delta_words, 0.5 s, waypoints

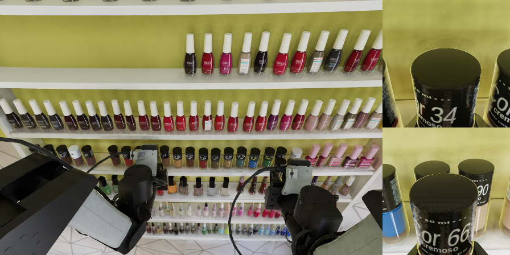R 222 463 366, 3 17 98, 100 0 -3, 28. L -118 480 435, 2 17 98, 100 0 -3, 28. Camera 505, -1 63 77, 100 1 0

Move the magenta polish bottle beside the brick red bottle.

R tipaway 0 close 10 L left 3 up 24 near 36 tipaway 0 close 11
